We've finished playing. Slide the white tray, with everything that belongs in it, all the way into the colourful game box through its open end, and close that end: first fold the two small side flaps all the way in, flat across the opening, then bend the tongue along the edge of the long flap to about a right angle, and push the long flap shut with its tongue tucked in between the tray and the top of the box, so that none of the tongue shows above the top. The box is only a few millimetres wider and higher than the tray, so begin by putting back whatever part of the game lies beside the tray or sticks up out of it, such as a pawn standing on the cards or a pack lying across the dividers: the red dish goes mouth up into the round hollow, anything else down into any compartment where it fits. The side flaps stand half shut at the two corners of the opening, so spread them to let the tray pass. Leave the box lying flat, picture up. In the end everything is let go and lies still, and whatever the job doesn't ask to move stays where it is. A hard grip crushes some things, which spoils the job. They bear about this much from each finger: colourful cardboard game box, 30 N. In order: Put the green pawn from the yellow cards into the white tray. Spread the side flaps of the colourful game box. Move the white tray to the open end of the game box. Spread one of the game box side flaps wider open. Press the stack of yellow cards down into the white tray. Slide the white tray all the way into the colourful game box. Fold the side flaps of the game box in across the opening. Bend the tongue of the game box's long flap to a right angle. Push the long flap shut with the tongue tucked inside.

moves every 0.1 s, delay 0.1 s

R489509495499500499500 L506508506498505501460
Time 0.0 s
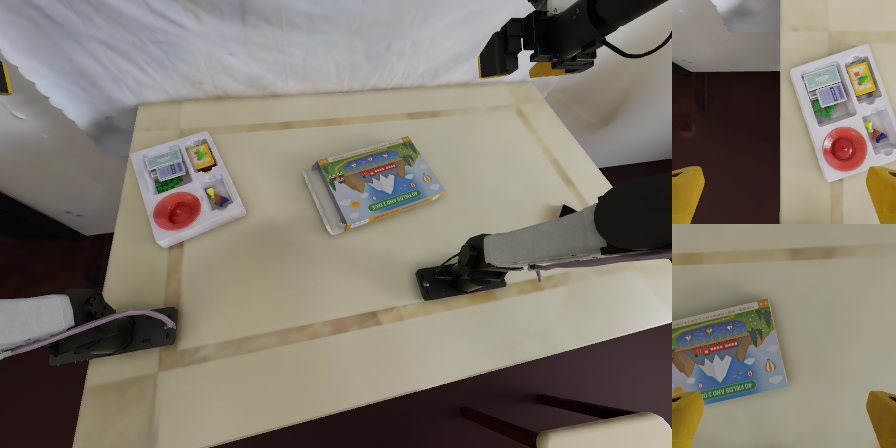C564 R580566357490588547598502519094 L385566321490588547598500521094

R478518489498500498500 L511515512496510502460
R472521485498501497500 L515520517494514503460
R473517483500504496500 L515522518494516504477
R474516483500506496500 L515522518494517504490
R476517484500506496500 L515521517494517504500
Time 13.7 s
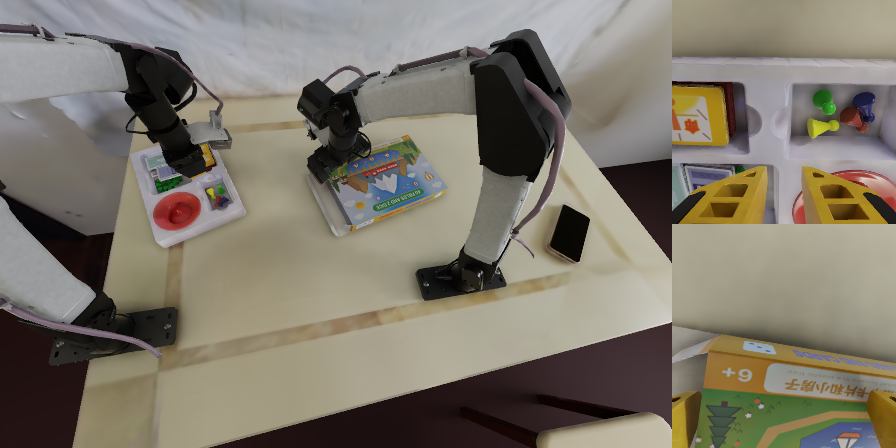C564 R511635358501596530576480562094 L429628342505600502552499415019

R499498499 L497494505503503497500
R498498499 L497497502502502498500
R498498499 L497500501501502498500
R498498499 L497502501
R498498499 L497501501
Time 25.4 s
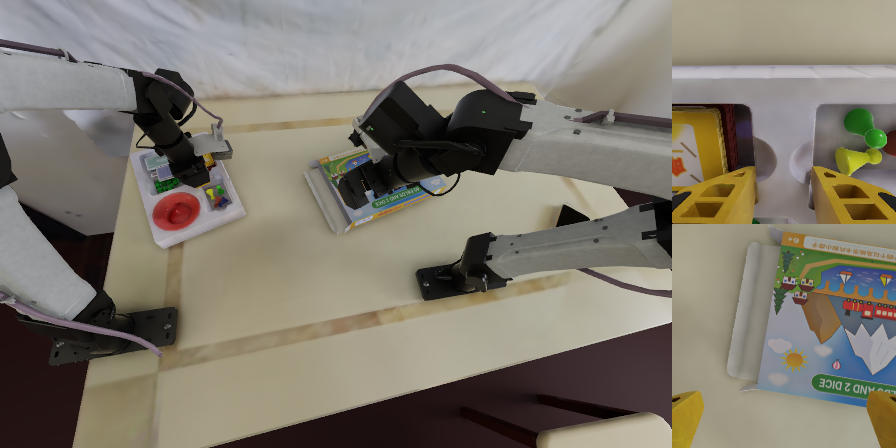C564 R524607325473588539581499558094 L427639344508600504550499413030

L511433510508485498490
L518434513511478498490
L524442515514474497490
L526459506510471498490
L525471499507469498490
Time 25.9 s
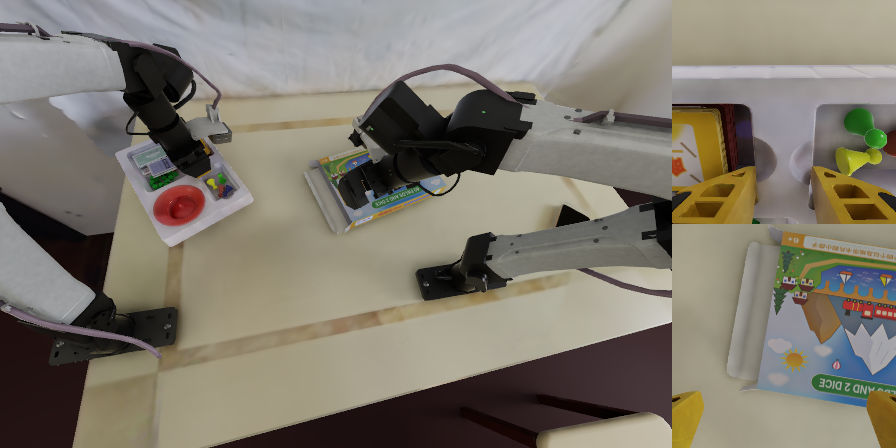C564 R524607325473588539581499558094 L432626342508600504566498425030

L525475497506468499490
L524476495506467499490
L524475496507467498490
L524474497507467498490
L524476496506467499490
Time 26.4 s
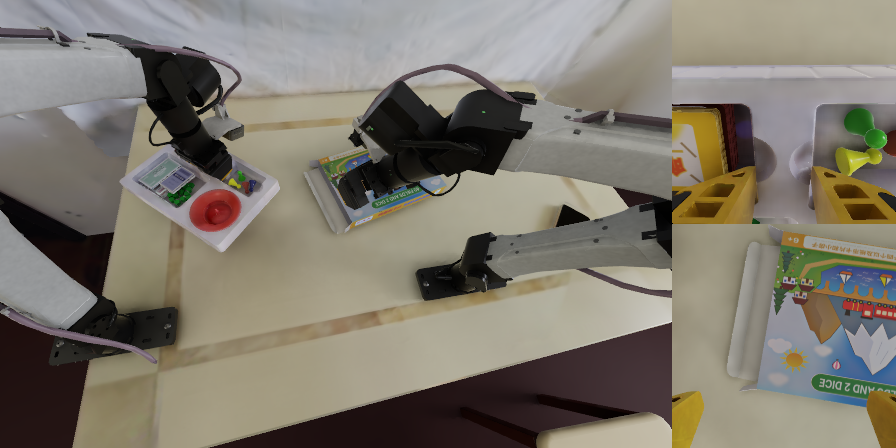C564 R524607325473588539581499558094 L442624338505600505586498449030

L525478496505467500490
L526478498506466501490
L528477501507466501490
L529480503506466501490
L528484502505466502490
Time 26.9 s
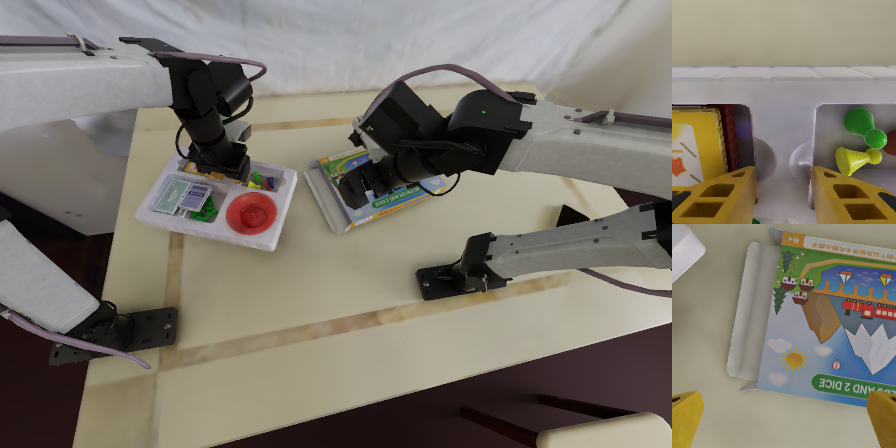C564 R524607325473588539581499558094 L452622332500600506599501483030

L529490502505467502490
L531493503505467501490
L523492505506475500490
L519494507506479499490
L518495509506482499490
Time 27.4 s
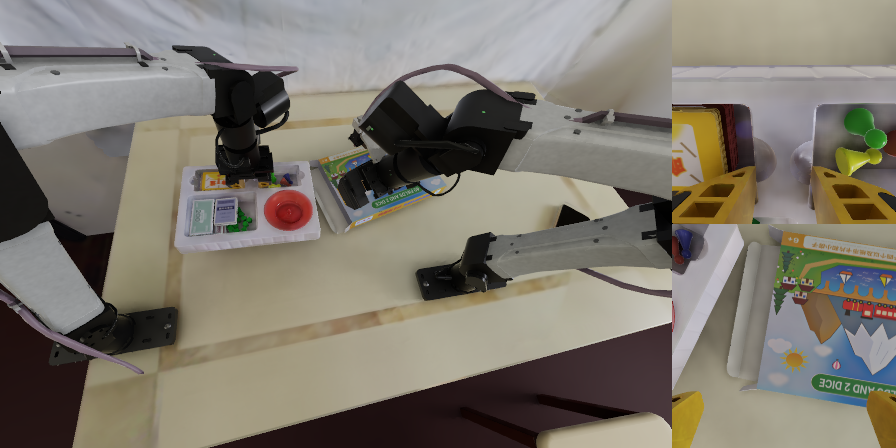C564 R524607325473588539581499558094 L463623330493600504598506521030

L519496510505485499490
L518497508505487499490
L516495508505489498490
L514493508505491498490
L509492509504494499490
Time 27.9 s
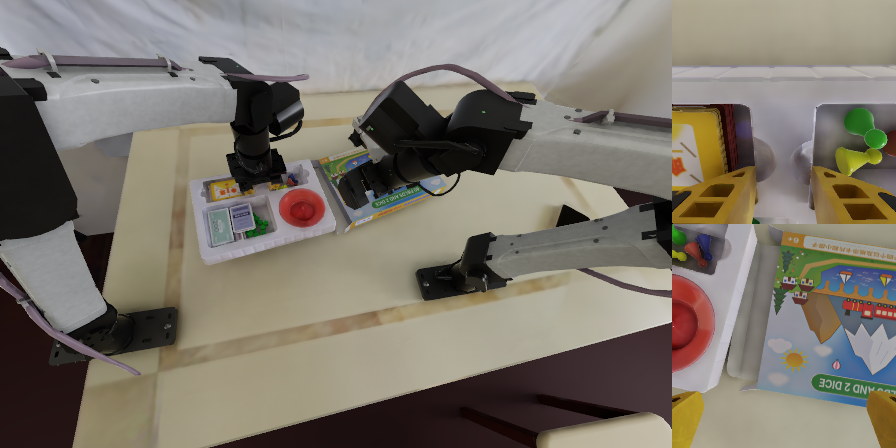C564 R524607325473588539581499558094 L468626329491600503593507537030

L504492508504496499490
L501492508504497499490
L498492507503497500490
L499493506503498500490
L500492506503499500490
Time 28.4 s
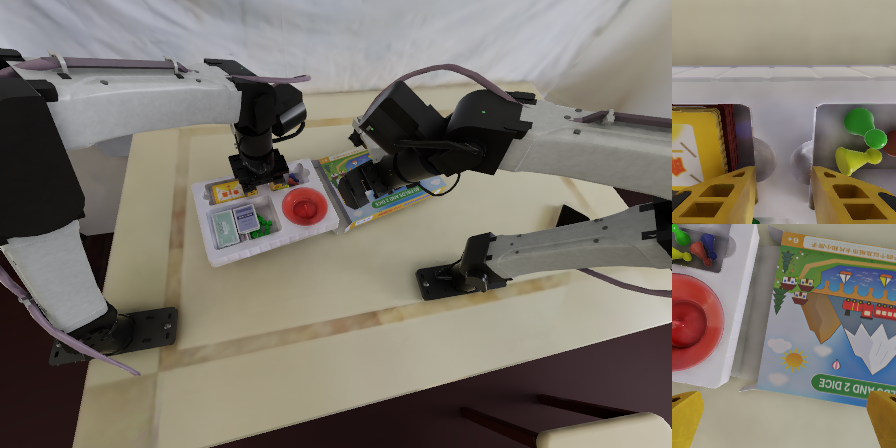C564 R524607325473588539581499558094 L468627330491600503591507541030

L500492506503499500490
L500492506503499500490
L501493506503499500490
L501492506503499500490
L501492506503499499490
L502493506503499499490
L502494505
L501495503
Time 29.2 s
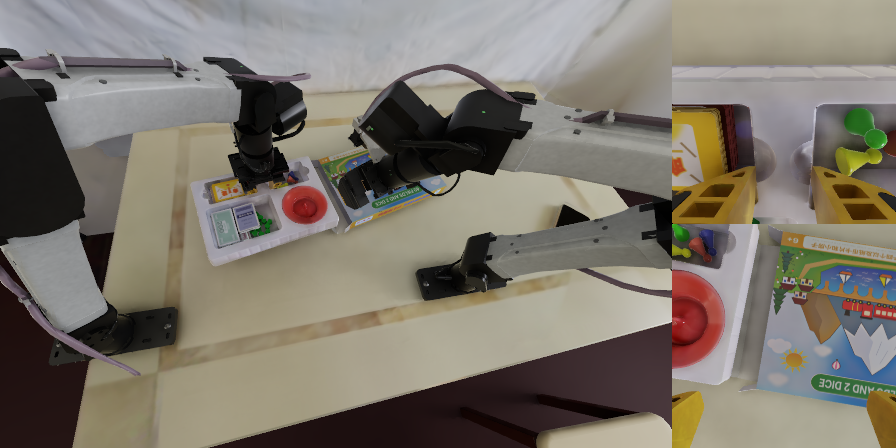C564 R524607325473588540581499558094 L468626331490599504591507542030

L501497502
L500498501
L500498501
L500498500
L500498500
L500498500
L500498500
L500498500
L500498500
L500498500
L500498500
R510504510 L499504496
R521509519 L497510492501499499490
R526513522 L495515488
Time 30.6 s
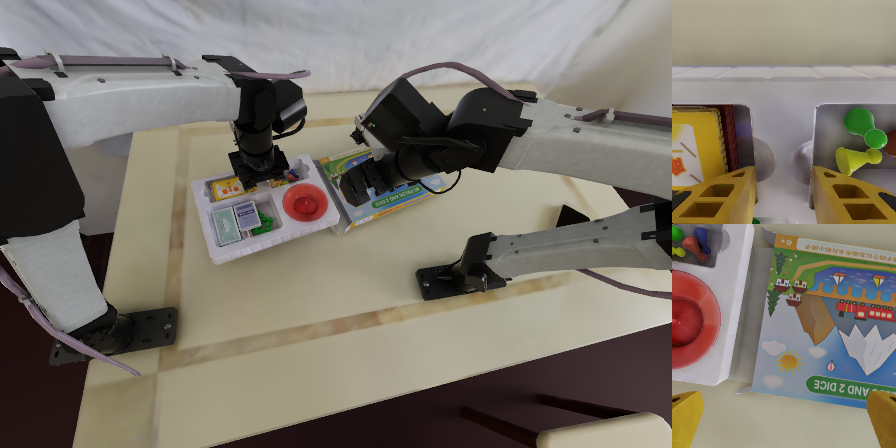C564 R526607329474587541583499556094 L468626332492599506590505542030

R529518518499495500500 L492517485
R528519517498494500500 L494517488
R526519515498493500500 L495515490
R524518514498492501500 L494518490
R524518514498491501500 L494523489497500503490
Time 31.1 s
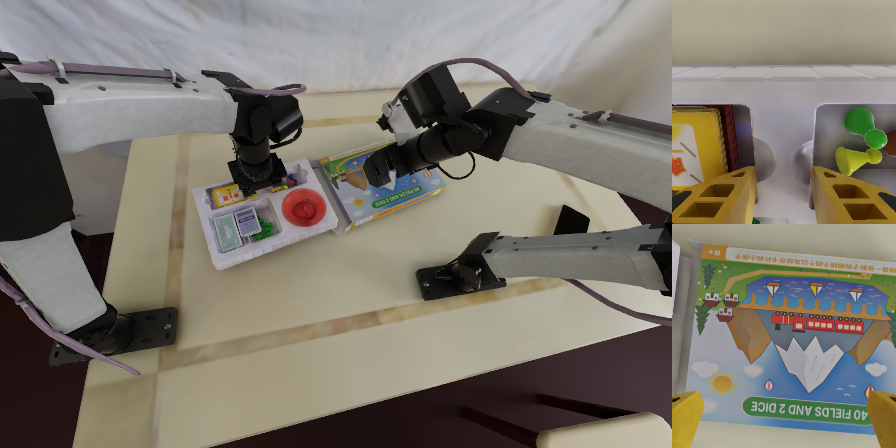C564 R539611342477587543586497551094 L467631330492599507590504544030

R523518514498491501500 L493524487496500503490
R521522514497491501500 L501518493497500502490
R520527514496491501500 L507513497498500502490
R517528510496491501500 L511510501
R509532505496491502500 L510510500
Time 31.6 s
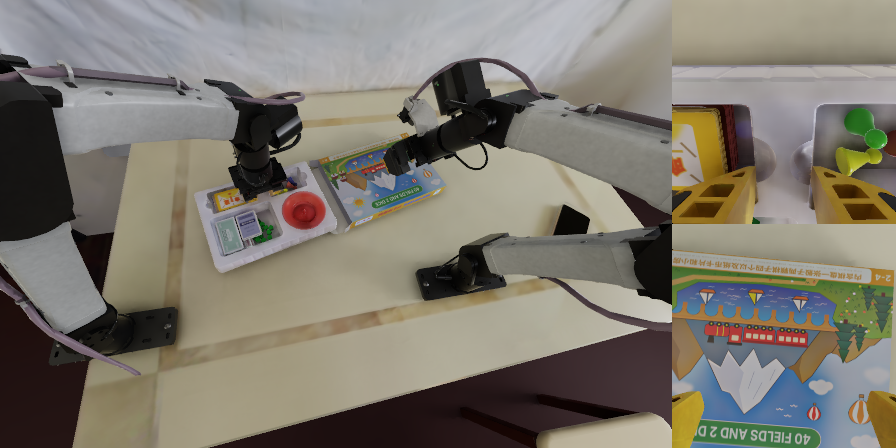C564 R552617353477587544586497552094 L468633331493599508589503545030

R501535501497492502500 L506511498498501502490
R499537496496493502500 L502513495497501503490
R499532493495495502500 L502513495497501503490
R498527492496496502500 L502513495497501503490
R496523491497496503500 L502513495497501503490
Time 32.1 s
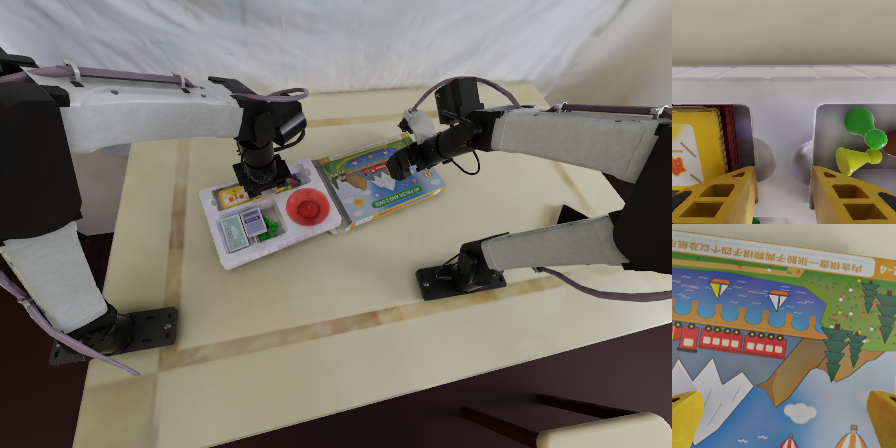C564 R555627357475587543583497555094 L469633332494599509589502545030

R496522489496496502500 L501511495497501502490
R496517488496497502500 L501506497
R496516489497497503500 L500502498
R496516490497497503500
R496518489496498502500
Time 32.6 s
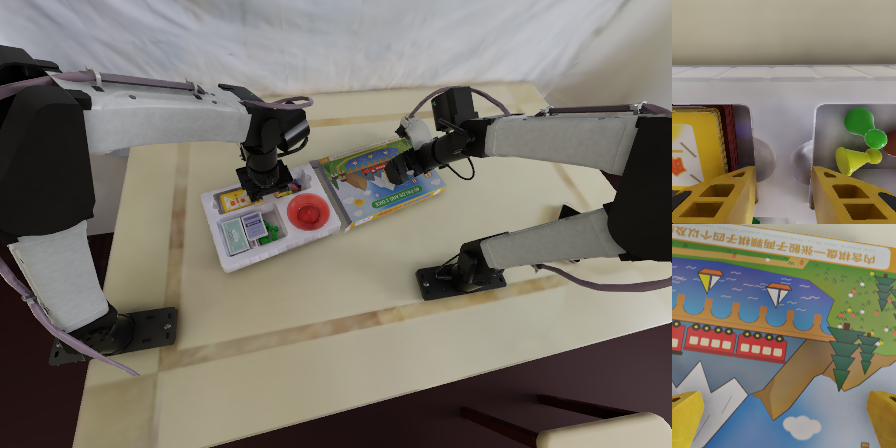C564 R555631357475587543583497556094 L470636331492599507590505544030

R496518489496498502500
R497517489497498502500
R497516487496498502500
R498516486495498501500
R499516485494498501500
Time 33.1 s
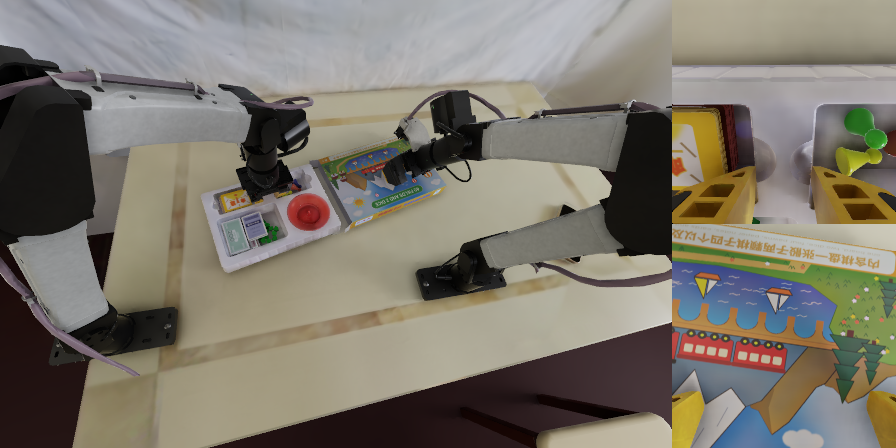C564 R554632359473586544582496557094 L470636331492599507590505544030

R499516485494498501500
R499516485494498501500
R499516485494498501500
R499515485494498500500
R499515485494498500500
R500514486494499500500
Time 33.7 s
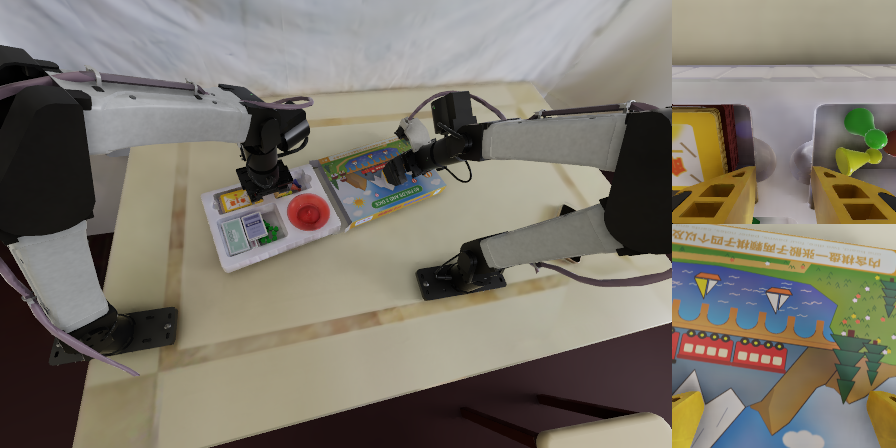C564 R554633359472585544582498557094 L470636331492599507590505544030

R500515486494499500500
R500514486494499500500
R500514486494499499500
R500514486494499499500
R500514486494499499500
R500514486494499499500
R500514486494499499500
R500514486494499499500
R500514487494499499500
R500514486494499499500 L505501502
R500514486494499499500 L509502504
R500514487494499499500 L514502508
R500514486494499499500 L517502510
R500514486494499499500 L517502510
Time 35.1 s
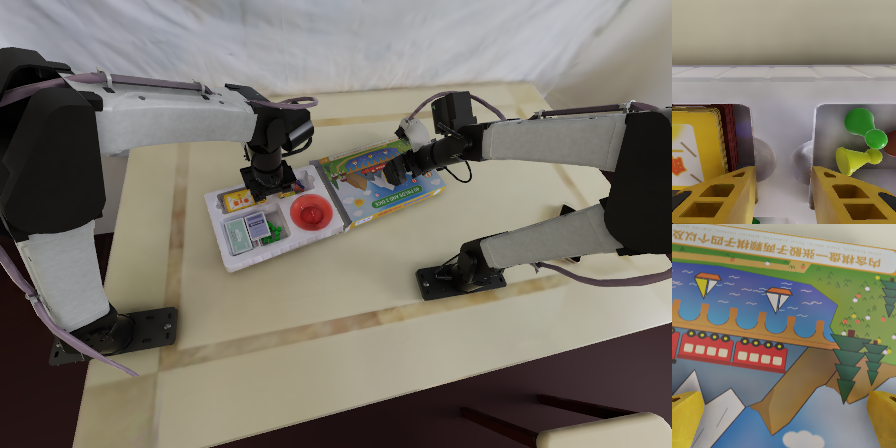C564 R554633359472585544582498556094 L471636331492600505590505543030

R500514486494499499500 L516502510
R500514486494499499500 L515503510
R500514486494499499500 L515504510502500500490
R500514486494499499500 L519503512
R500514486494499499500 L522502513502499500490
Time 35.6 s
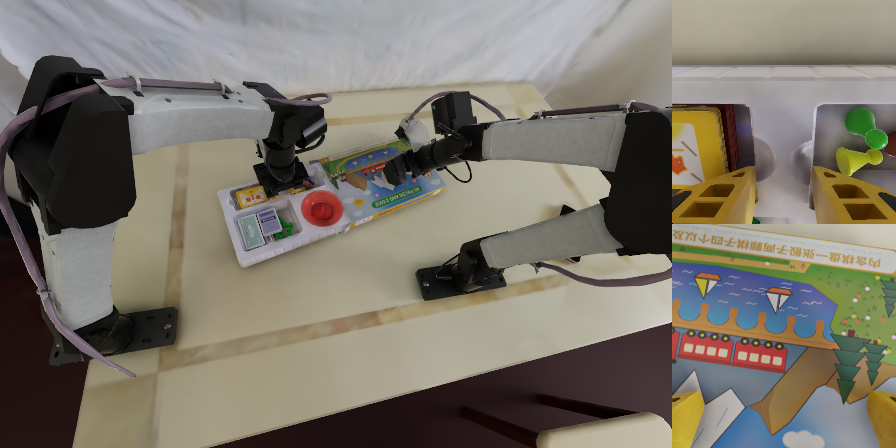C564 R554633359472585544582498556094 L478636334493600506590504543030

R500514487494499499500 L516502511
R500514486494499499500 L514502510
R500514487495499499500 L514501510
R500514486494499499500 L516501512502499499490
R501514486494499499500 L511501509
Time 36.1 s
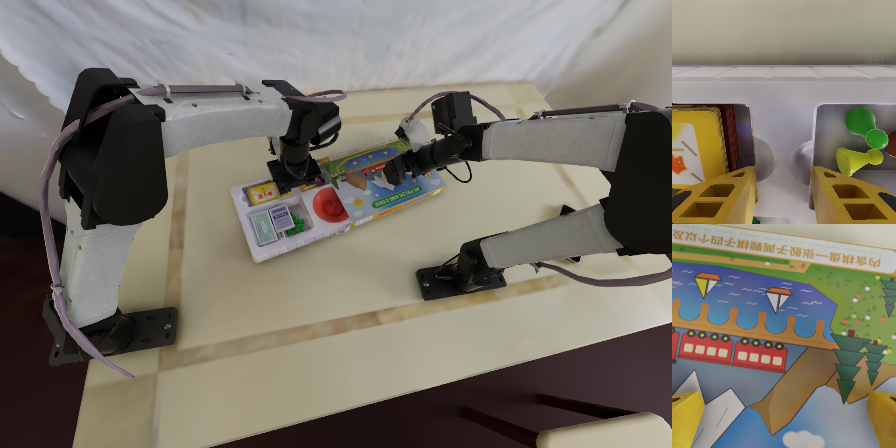C564 R554633358472585544582498556094 L485637337493600506590504543030

R500514487494499499500 L509501508
R500514487494499499500 L509501508
R500514486494499499500 L511501508
R500514486494499499500 L510501507
R500514486494499499500 L510501507
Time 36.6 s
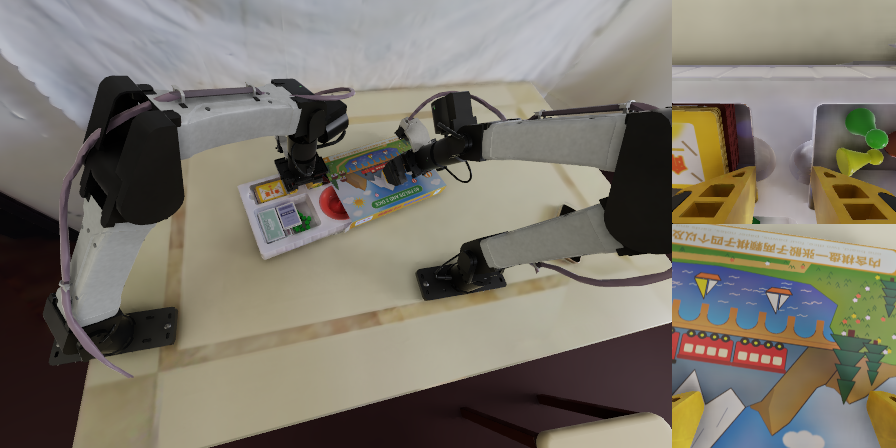C564 R554633358472585544582498556094 L489637339494600506590503543030

R500514486494499499500 L510501508
R500514486494499499500 L507501507
R500514487494499499500 L504501505
R500514486494499499500 L502500504
R500514487494499499500 L502500504
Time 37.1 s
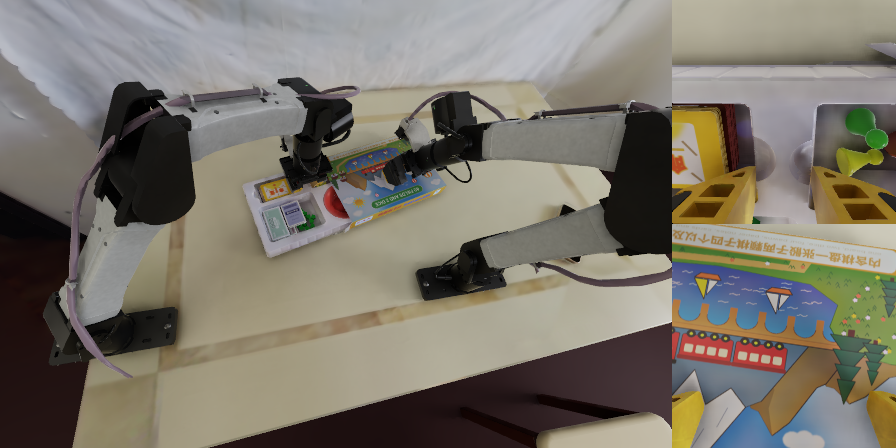C564 R554633358472585544582498556094 L491637340494600506590503543030

R500514486494499499500 L502500504
R500514486494499499500 L502501504
R500514486494499499500 L501501503
R500514486494499499500 L501500503
R501514486494499499500
R500514486494499499500
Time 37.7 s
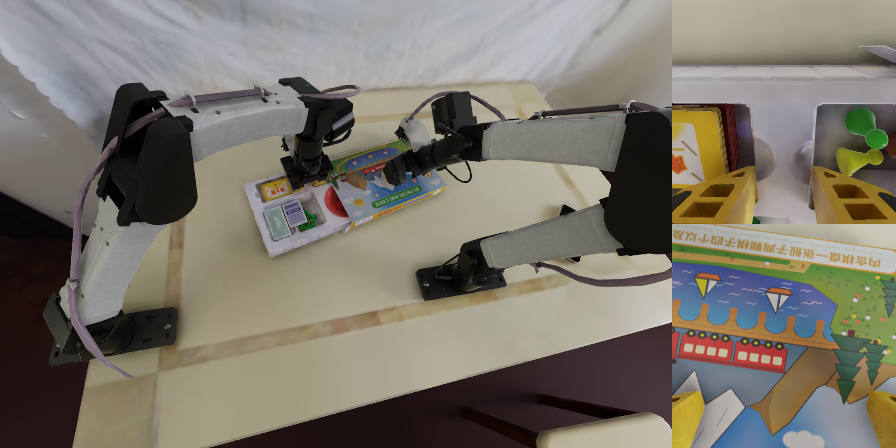C564 R554633358472585544582498556094 L492637341494600507590502543030

R500514486494499499500
R501514486494499499500
R500514487494499499500
R500514486494499499500 L499500501501500500529
R500514486494499499500 L499500501501500500529
R500514487494499499500 L498501499500500500522
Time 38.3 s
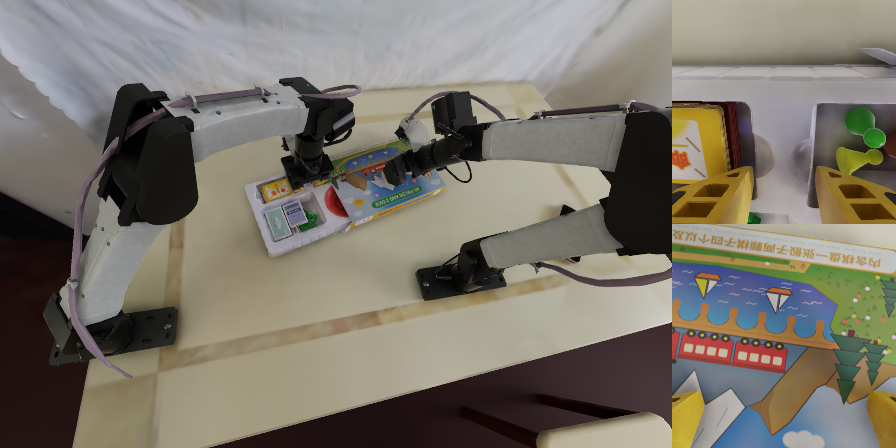C564 R554633358472585544582498556094 L492637341494600507590502544046

R501514486494499499500 L499501498
R500514486494499499500 L499501498
R500514486494499499500 L499501498
R500514486494499499500 L494498499
R500514487494499499500 L490494500499498500500
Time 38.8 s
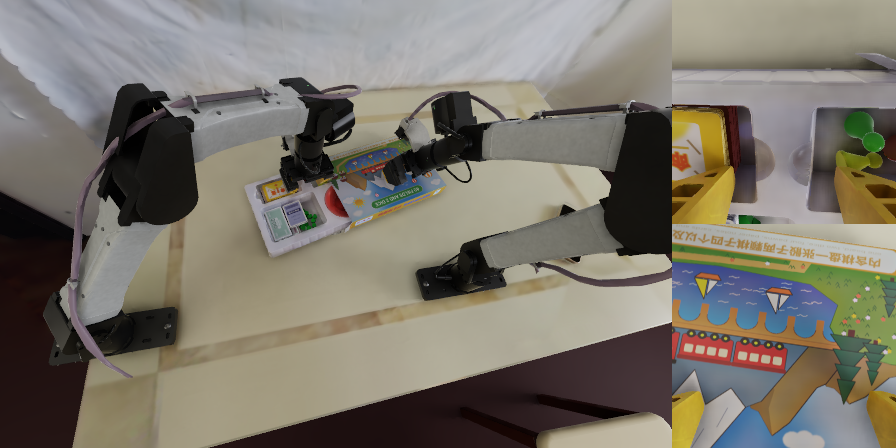C564 R554633358472585544582498556094 L491637341493599508590503544057

R500514487494499499500 L492485501501499497500
R501514486494499499500 L495476502503499493500
R501514486494499499500 L487463496506499486500
R500514487495499499500 L479453489509499481500
R500514486494499499500 L472456478507500480500
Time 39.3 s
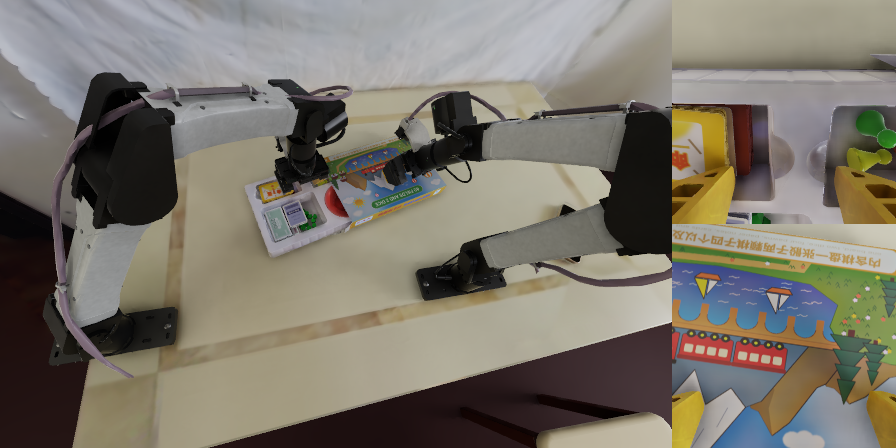C564 R554633358472585544582498556094 L488635340499599512589495545057

R500514486494499499500 L472466473505502480500
R500514487494499499500 L476482473502503485500
R501514486494499499500 L476493469500504486500
R500514486494499499500 L476495468501505485500
R500514486494499499500 L476493468501504485500
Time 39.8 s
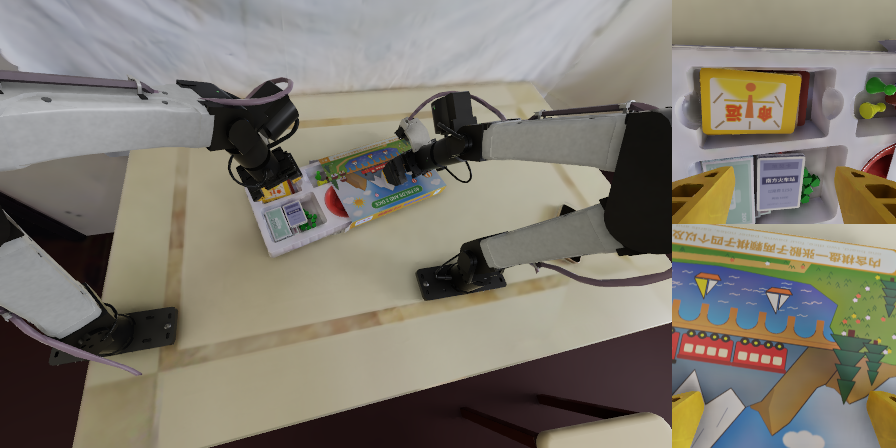C564 R554633358472585544582498556094 L477626330521595521585471544057

R501514486494499499500 L477490469503504484500
R500514486494499499500 L477492468503505483500
R500514487494499499500 L477494468502505485500
R500514487495499499500 L479500468502505484500
R500514487494499499500 L481505468504506482500
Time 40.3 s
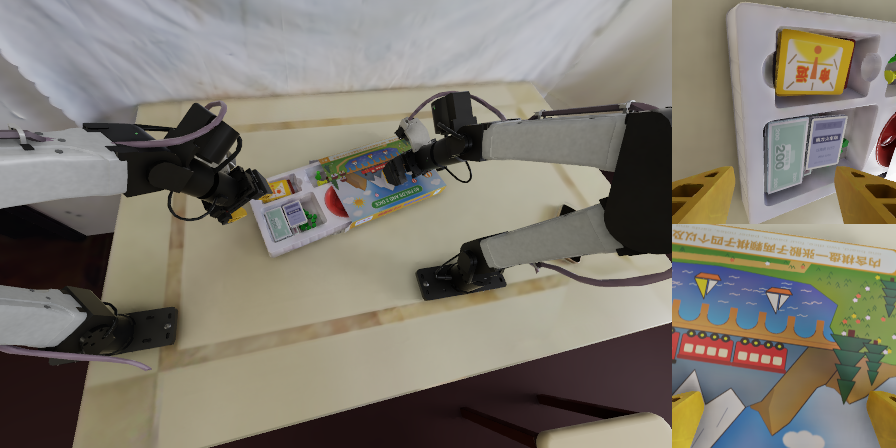C564 R554633358472585544582498556094 L465625318539588527578453542057

R501514486494499499500 L490520473500506487500
R501514486494499499500 L500531480497507493500
R500514487494499499500 L506535486496507498500
R500514486494499499500 L513523494496505499500
R501514487494499499500 L522506504499504499500
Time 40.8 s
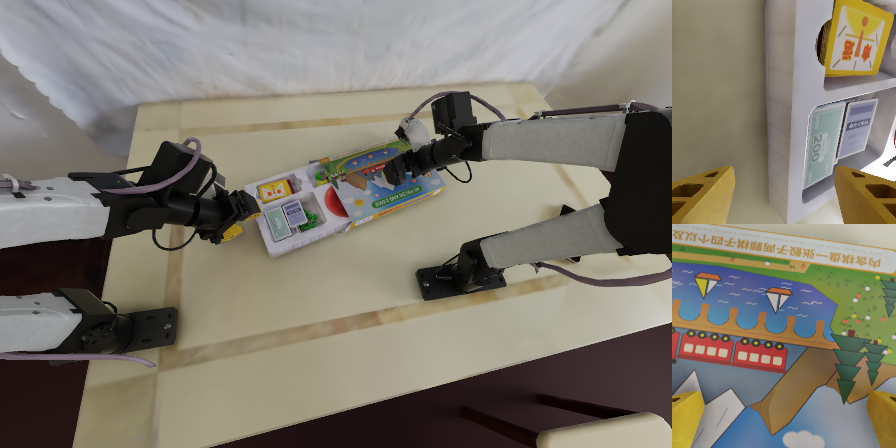C564 R554633358472585544582498556094 L462634312550582528573443538057

R500514487494499499500 L528496510500503497500
R500514487494499499500 L530491517502502497500
R500514486494499499500 L536490521502501497500
R500514486494499499500 L540492523
R500514487494499499500 L536492521
